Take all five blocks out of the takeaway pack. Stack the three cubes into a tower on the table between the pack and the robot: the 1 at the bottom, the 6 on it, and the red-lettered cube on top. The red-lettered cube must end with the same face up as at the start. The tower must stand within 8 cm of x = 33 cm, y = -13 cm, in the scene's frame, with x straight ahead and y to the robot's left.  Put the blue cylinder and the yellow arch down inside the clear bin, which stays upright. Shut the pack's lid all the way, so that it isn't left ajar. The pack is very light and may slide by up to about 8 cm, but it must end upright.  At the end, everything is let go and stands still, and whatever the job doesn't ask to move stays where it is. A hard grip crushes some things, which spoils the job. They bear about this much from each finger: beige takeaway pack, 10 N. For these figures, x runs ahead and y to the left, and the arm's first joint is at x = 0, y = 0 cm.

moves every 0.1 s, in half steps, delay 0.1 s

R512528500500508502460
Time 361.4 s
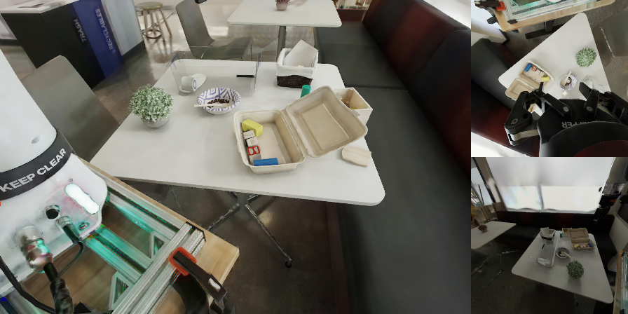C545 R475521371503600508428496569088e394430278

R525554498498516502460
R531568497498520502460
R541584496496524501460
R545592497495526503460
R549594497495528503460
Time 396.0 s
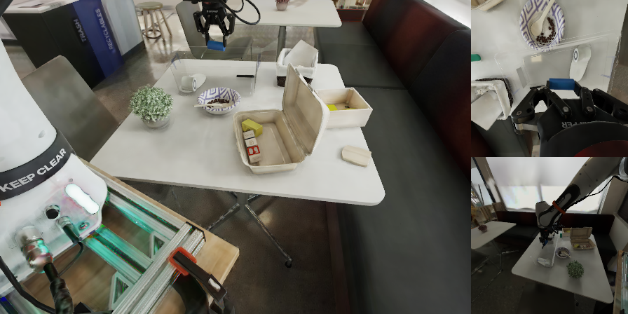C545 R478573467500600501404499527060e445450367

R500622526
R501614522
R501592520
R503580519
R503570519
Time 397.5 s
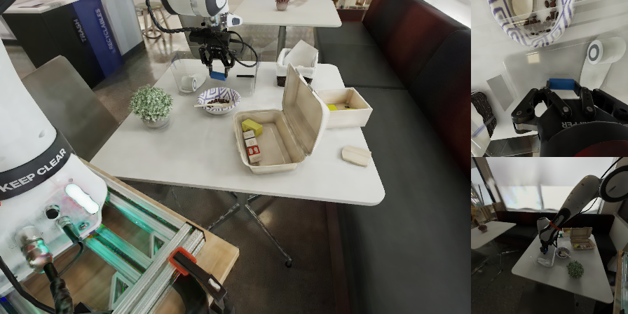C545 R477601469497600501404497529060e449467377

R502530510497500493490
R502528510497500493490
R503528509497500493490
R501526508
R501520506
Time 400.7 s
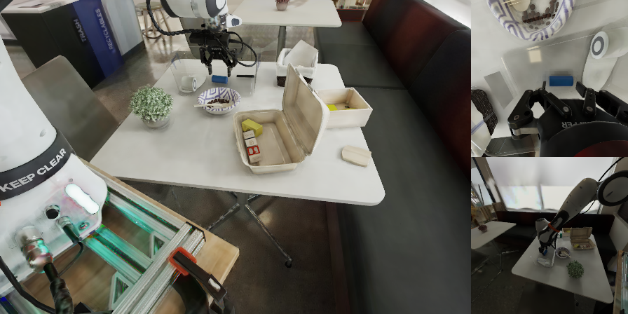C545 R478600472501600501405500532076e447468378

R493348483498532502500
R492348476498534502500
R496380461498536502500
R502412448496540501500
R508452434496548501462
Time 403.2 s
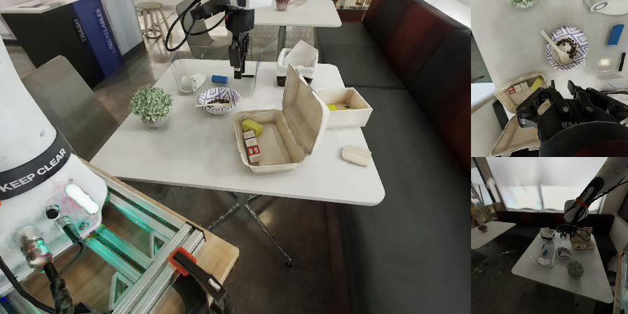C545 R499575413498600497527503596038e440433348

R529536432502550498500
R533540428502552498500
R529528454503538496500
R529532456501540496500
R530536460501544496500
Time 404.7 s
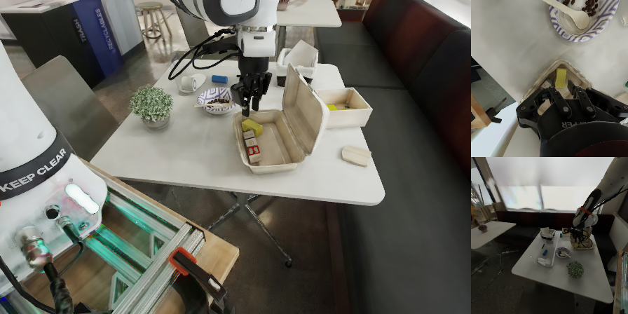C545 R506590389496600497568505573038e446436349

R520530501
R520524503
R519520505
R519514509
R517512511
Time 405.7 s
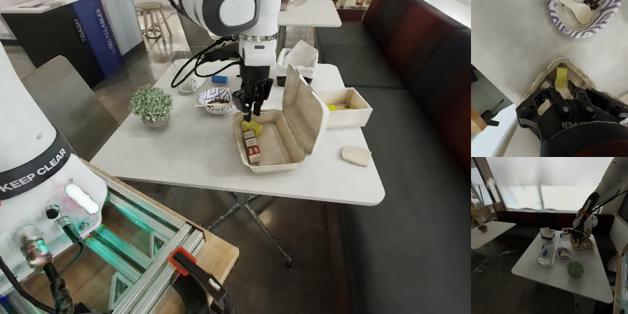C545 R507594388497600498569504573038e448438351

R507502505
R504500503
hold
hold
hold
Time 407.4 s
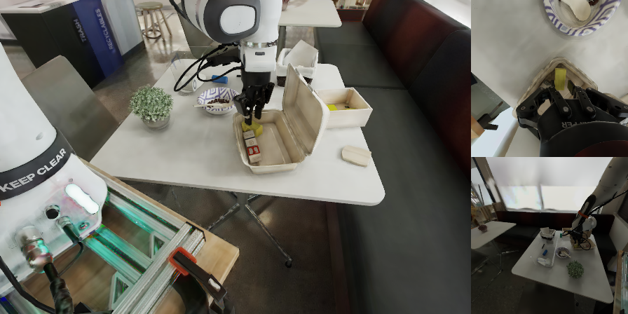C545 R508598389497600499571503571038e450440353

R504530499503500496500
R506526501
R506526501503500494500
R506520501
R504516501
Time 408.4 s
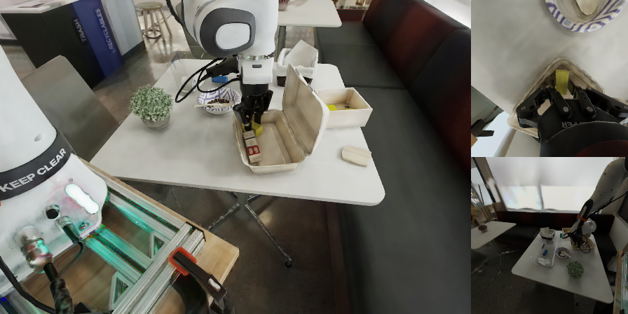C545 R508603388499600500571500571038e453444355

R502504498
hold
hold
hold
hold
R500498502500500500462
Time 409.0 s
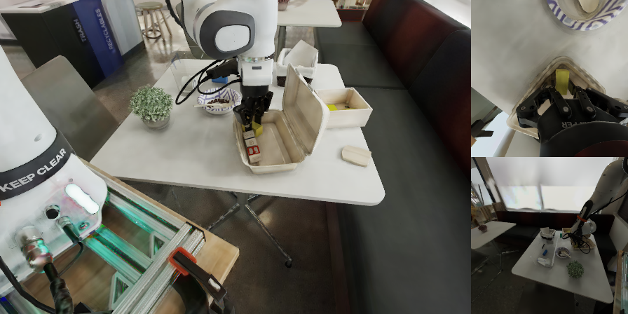C545 R508604388500600500571500571038e454444356

R500498502500500500462
R500498502500500500465
R500500502500500500472
R500500502500500500473
R500500502500500500473
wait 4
R499462494
R498424488
R496394485
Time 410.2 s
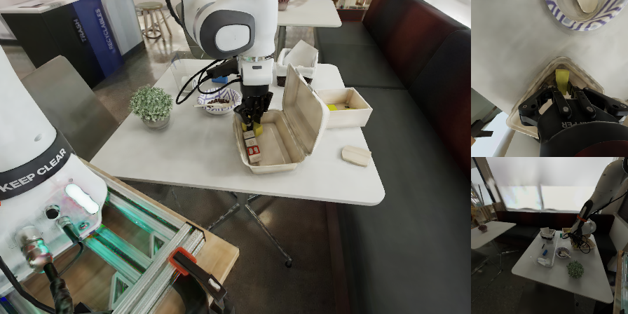C545 R509603389501600501571499571028e453443355

R487376482
R474382498
R464396513497504506490
R458408548497504506490
R456414576495504503490
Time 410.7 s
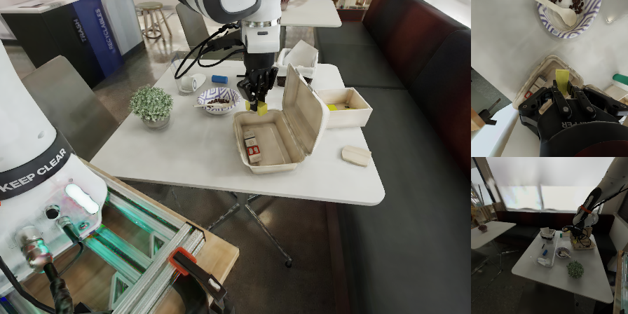C545 R510586392501600502570498572028e445435348

R463424585
R471434585
R480442574496504501490
R485452569494510501490
R487458569494514501490
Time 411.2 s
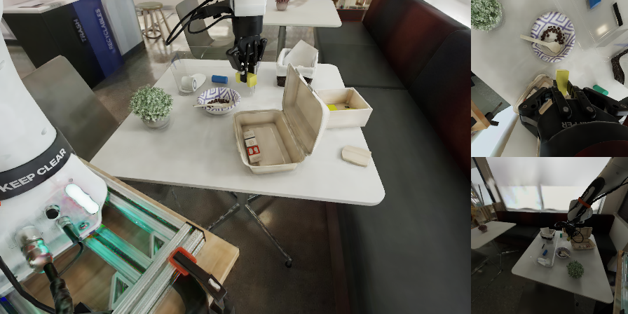C545 R504574410500600503570498571028e439432347

R489464571494518501490
R488474577492528501490
R489484581492536501490
R491494586492542499490
R492500588492544499490
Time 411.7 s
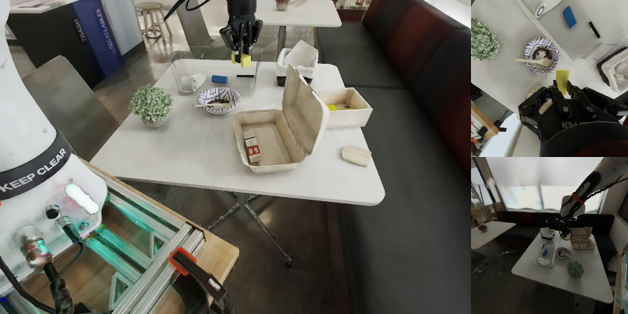C545 R500567426499600504579498561028e437433350

R494504580492542501490
R495504582492544501490
R495504586494546501490
R495502582494542501490
R495506584494546501490
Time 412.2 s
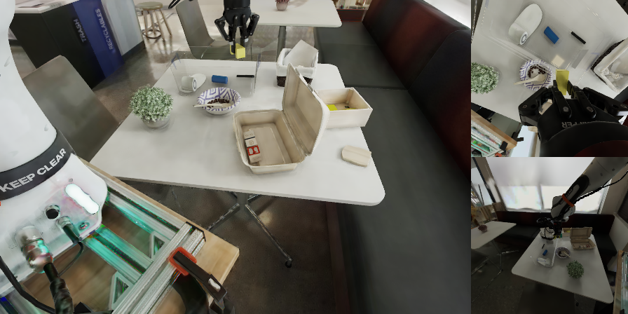C545 R497566442500600503592499540028e436439359

R495510586494550501490
R496530578494544499490
R499550571494536499490
R503574547494524499490
R506590527494516499490
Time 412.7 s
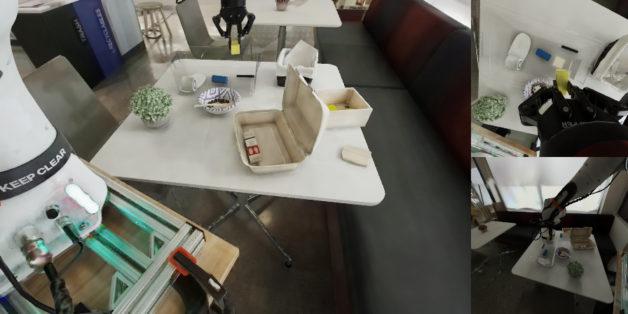C545 R494571457499600503598500518028e435448369

R510596516494510499490
R510598512496508497490
R508594511498506498490
R508584511
R508566511
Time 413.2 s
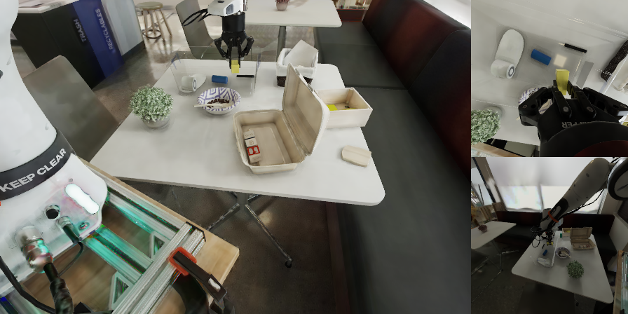C545 R494589458499600499599501514028e436458377

R510552512
R508540511
R509534509
R507528509
R507518507
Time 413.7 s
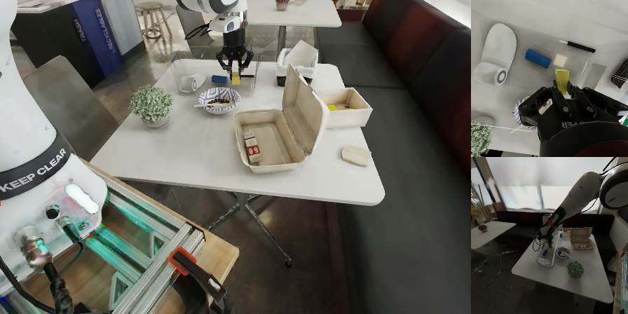C545 R495599459500600499599500514028e438465380

R507516507
R505514507
R505516507
R505518507
R505520507
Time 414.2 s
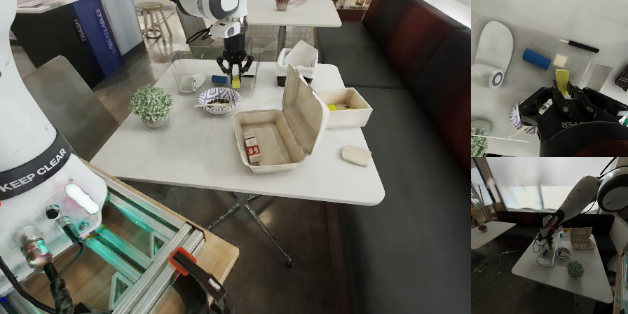C545 R495602459500600499599500513028e439467381

R505514507
R505508507
R505502507
R505502505
R505502505
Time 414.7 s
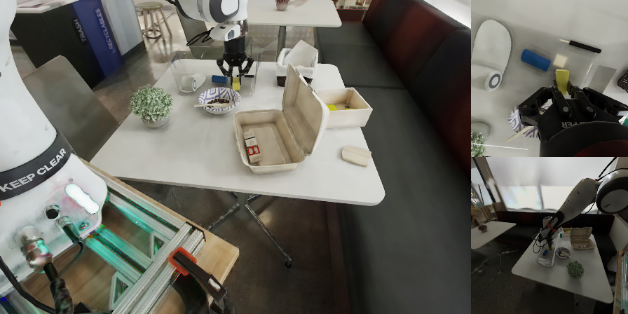C545 R495604459500600499599500513028e439469382

R504502503
hold
hold
hold
hold
R498502500500500500516
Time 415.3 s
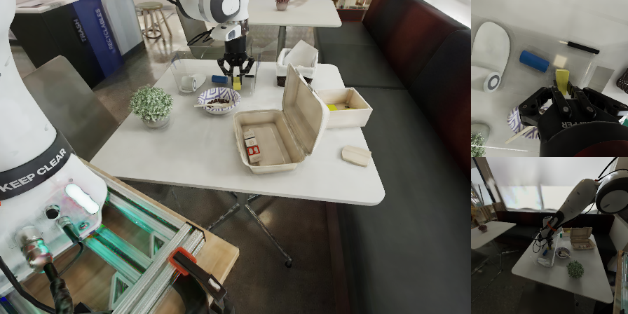C545 R495604460500600500599500513028e439469382

R498502500500500500516
R498502500500500500516
R500500498500500500509
hold
R502494500
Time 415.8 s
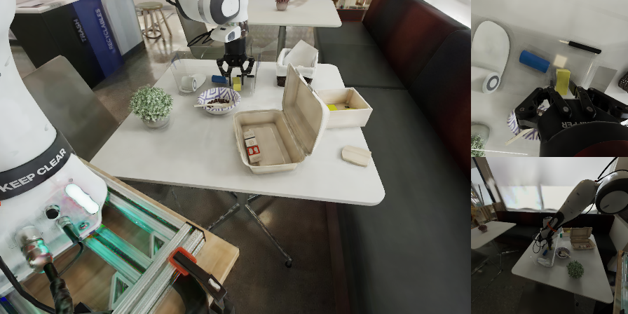C545 R495605459500600500599500512044e439470382

R500494500
R500494500
R500496498
R498496498
R498496498
R498458498500494500500
R498418498500488500500
R499378496498482500500
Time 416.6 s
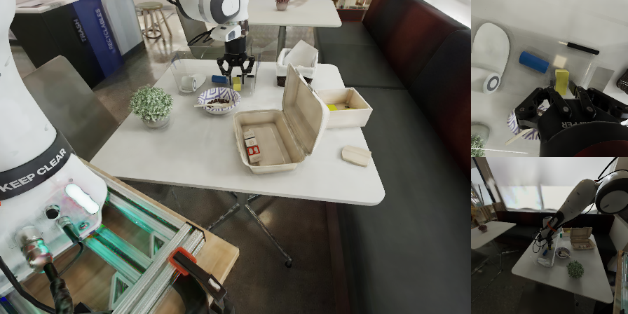C545 R496603461500600501599500513044e439468381

R496350485496476501500
R492338472494474501500
R490338460494472501500
R487372437494466501500
R488406419494462501500
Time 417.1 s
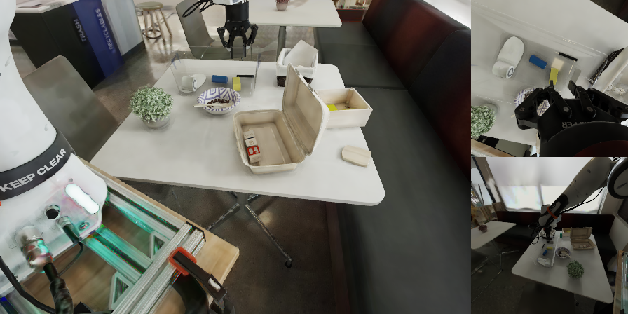C545 R498577464500600503597499524044e438456374

R490450395492454499460
R494476382492448499460
R498492372494446499460
R500498372496446499469
R497496402498460500479
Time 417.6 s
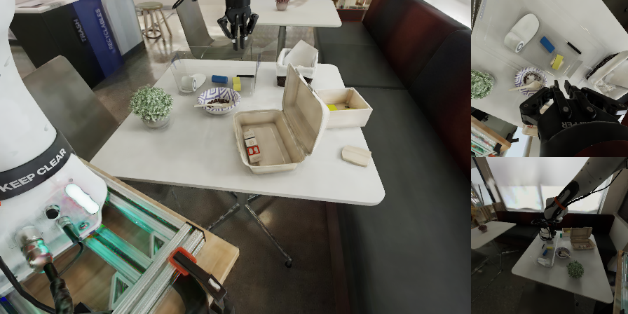C545 R499569450500600501587500549017e437445365

R494494406498460500488
R493494404500456500500
R490494424500464500500
R493494414500462500500
R494494406500456498500
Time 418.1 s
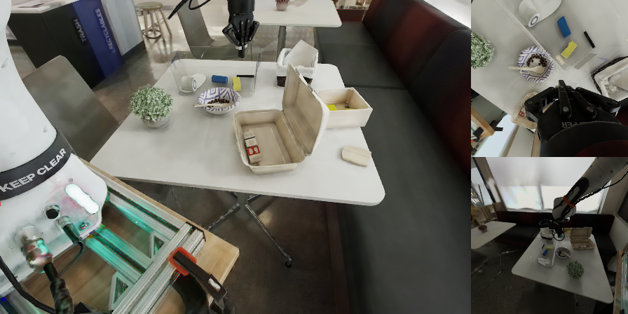C545 R500569435499600500574501567000e438438358

R494494422500464498500
R495496414500462500500
R494496408500456500500
R498500396500448498500
R499502389500444498500
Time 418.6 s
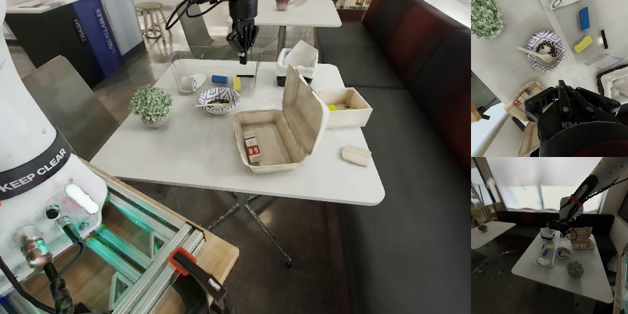C545 R502570423499600500557501582000e439434351

R498506384500446500500
R495510386500450500500
R494512392500454500500
R494518396500456500500
R496524398500456500500
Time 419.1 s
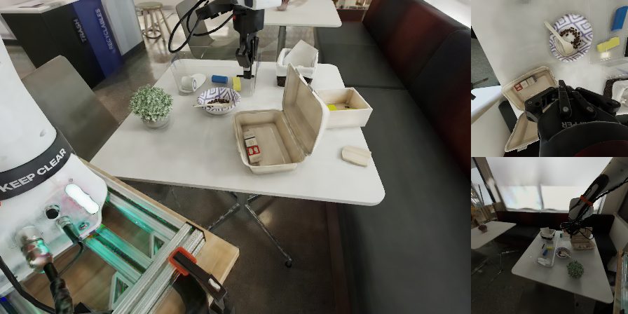C545 R504573404499600499532501595000e440430343

R496526398500458500500
R497530400502458500500
R497532400502458500500
R497534404502460500500
R496542410502460502500
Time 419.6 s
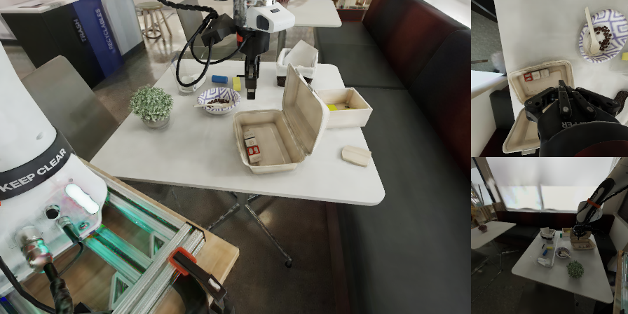C545 R506579387499600499508501600000e442429339

R494544420502464502500
R494546432502468502500
R496542447500474500500
R496544461500482500500
R496542473500488500500
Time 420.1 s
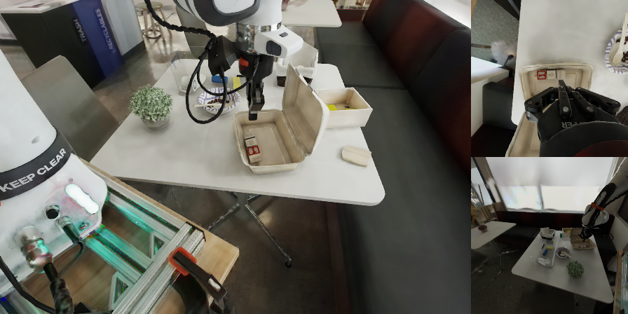C545 R506586374498600499490501599000e446430338

R495540479500492500500
R497536481500494500500
R499532482
R498530484
R498528486
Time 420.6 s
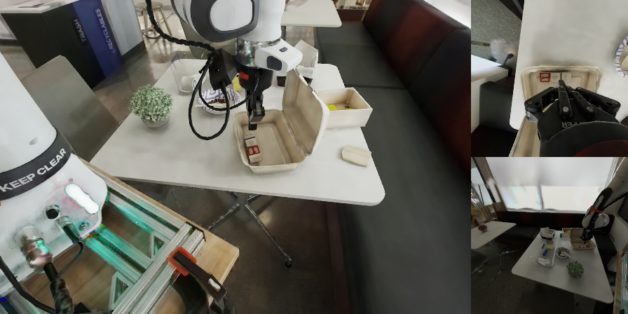C545 R506591371498600499488501599000e450432340

R498528488
R498526488
R500520490
R499516492
R501512494
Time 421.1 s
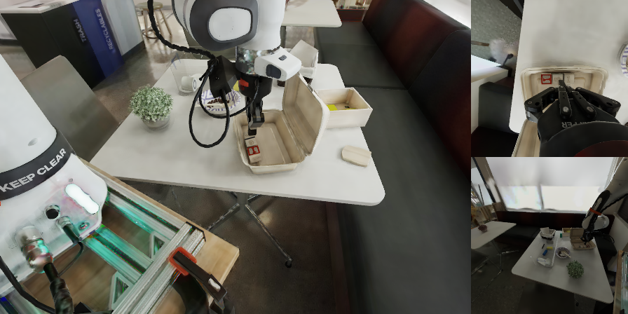C545 R506594370498600499487501599000e452434341

R501510494
R501508494
R501508494
R501508494
R501506496
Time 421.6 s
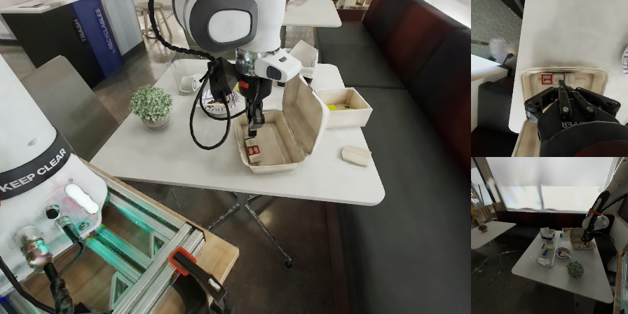C545 R506595369498600499486501599000e452434341

R500504498
hold
hold
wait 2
R496498499500500484500
R492498499501498470500
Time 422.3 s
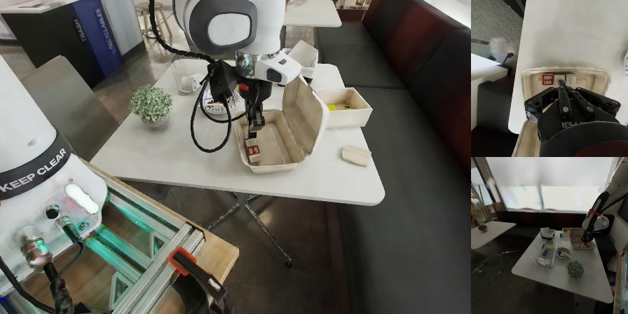C545 R507595369499600499485501599000e452435342

R479500495501498458500
R467502493501500452500
R467504493501500454500
R471506491502502458500
R483512489505504470500
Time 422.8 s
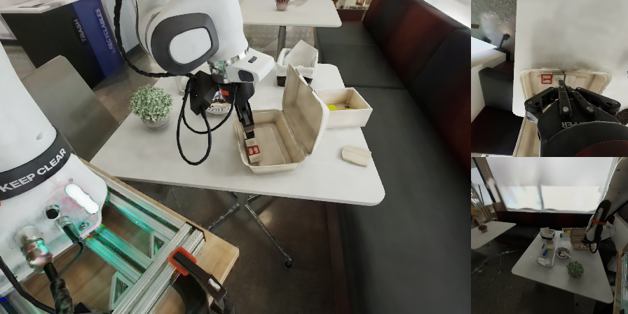C545 R505595370526597502483502599000e448437350

R494516489505504481500
R500520490506504487500
R499516494505504493500
R494518499507504495500
R494520501507502495500
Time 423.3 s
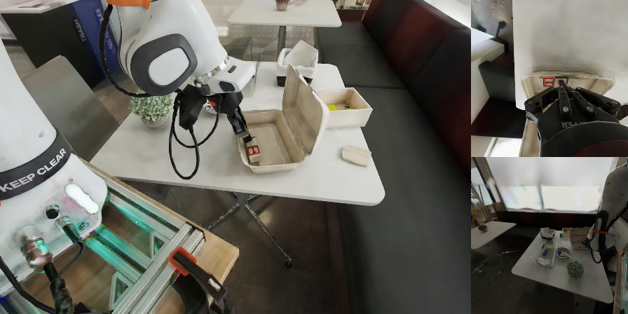C545 R504598368538592504484503599000e448443358

R493516503507502495500
R491514503
R491510503
R491506505
R491504505
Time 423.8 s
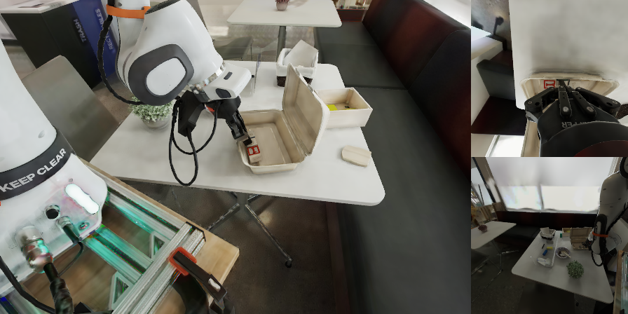C545 R504599367541591505484502599000e450446361

R491504505
R491504503
R494504501
R496504499
hold
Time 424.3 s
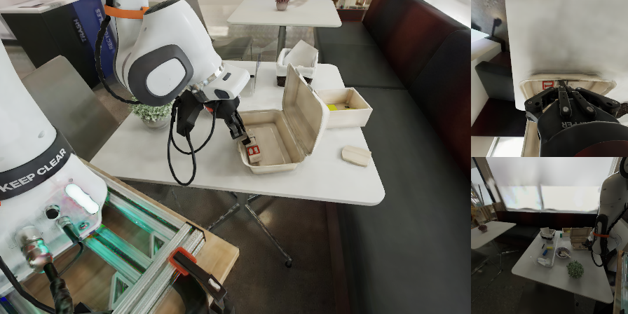C545 R503600368541591506485500599000e450446361

hold
hold
R508504499
R514504500
R524504502
R532502503
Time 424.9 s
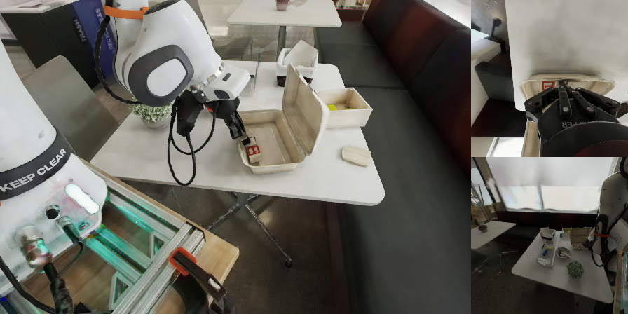C545 R503600368540591507485500599000e451446360

R538500504
R542500502
R544502503
R544500503
R544502503
